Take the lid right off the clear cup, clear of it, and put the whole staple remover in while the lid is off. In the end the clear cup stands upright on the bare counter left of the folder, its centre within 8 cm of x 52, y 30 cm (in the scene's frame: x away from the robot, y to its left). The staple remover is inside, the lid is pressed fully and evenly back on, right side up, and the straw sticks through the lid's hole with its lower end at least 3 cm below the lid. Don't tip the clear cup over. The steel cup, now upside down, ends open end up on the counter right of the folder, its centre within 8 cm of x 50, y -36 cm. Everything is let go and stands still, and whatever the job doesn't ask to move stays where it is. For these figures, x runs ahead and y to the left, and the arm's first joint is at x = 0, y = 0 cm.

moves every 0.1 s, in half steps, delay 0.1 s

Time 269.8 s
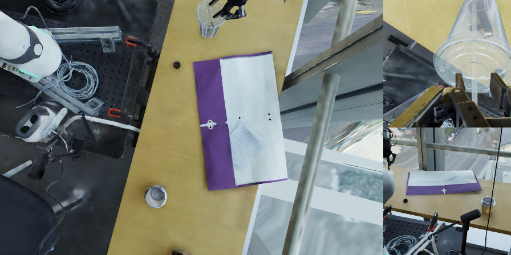C588 R519681345446584493540518410036e442592349

hold
hold
hold
hold
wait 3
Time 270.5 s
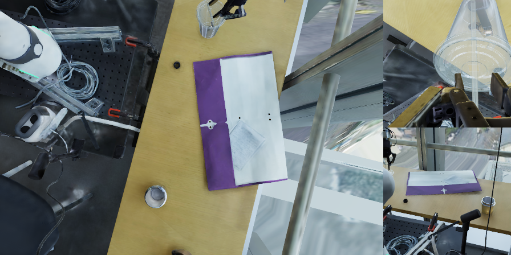C588 R519681345447584492540516410036e442593350

R514492503500500496500
R530484505500500494500
R544472508503500486500
R554466508505500482500
R564450509507500470500
R574438509510502460500
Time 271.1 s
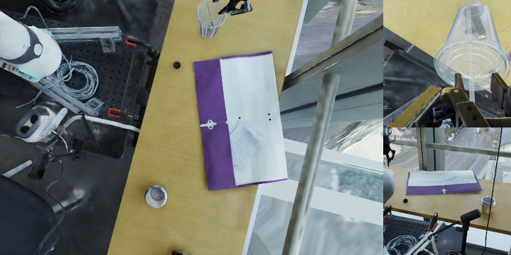C588 R527676346455589491542513410036e441591350

R564440509510502460500
R546444512509502466500
R520464511509502478500
R504486508509502486500
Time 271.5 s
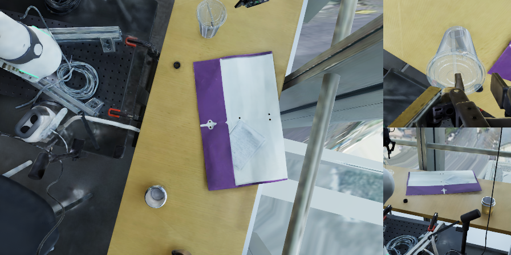C588 R535668347468595492544507410036e439587350

R496500504508502492500
R494506502506502496500e486482509
R496504502506500496500e488486507
R498502502506500496500
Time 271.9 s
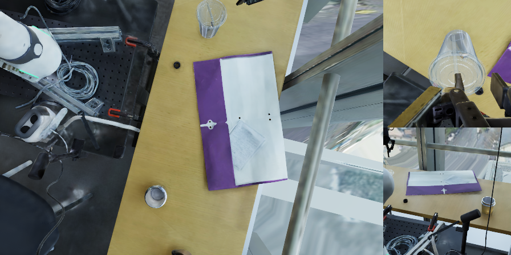C588 R535668347469595494543508410036e438585351

R498502500504498496500
R498504498
R498504498
R498504498504498496500
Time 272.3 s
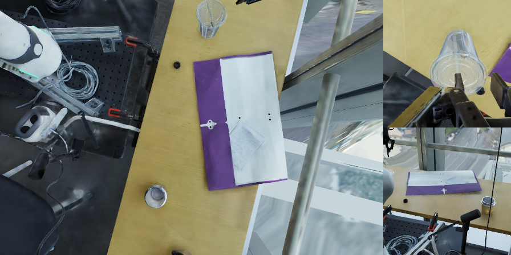C588 R534667347469595494543508410036e437585351

R500504498504498496500
R500504500504498496500
R500502500506498498500
R500500500506498498500
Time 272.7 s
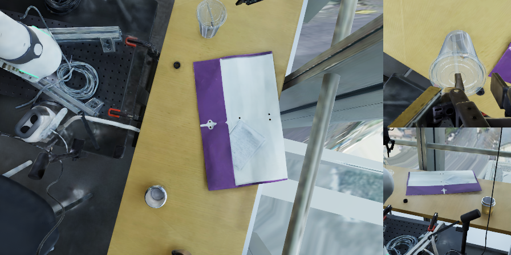C588 R534668347470595494542508410036e437585351

R500500500506498498500
R500500500504496498500
R500500498504496498500
hold
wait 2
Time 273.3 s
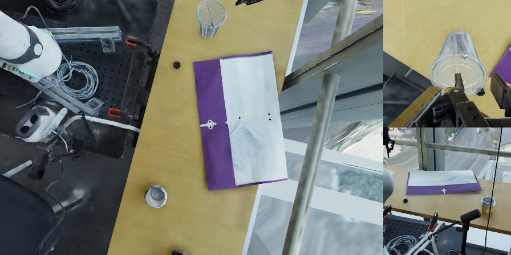C588 R534668347470595494543508410036e437585351

hold
hold
R498496502
R498496504
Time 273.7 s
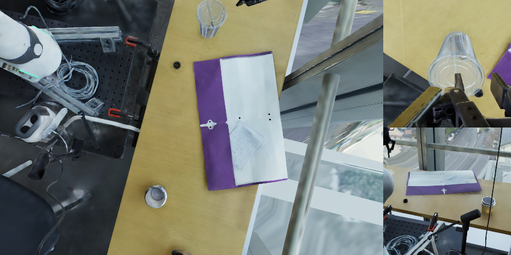C588 R535668346470595495544509410036e437585351

R498498506
R498500506
R498502506
R498504504
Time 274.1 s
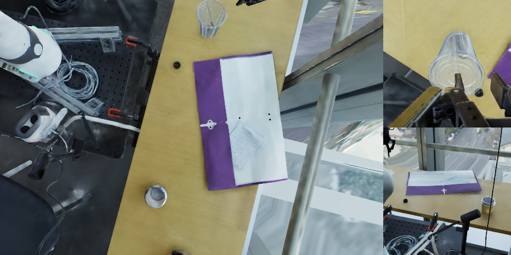C588 R535667347471595495544509411036e437584351

R500504504
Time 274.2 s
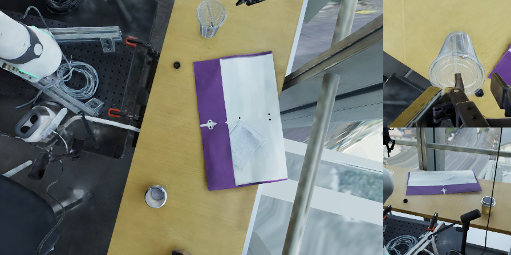C588 R534667347471595495544509411036e437584351

done
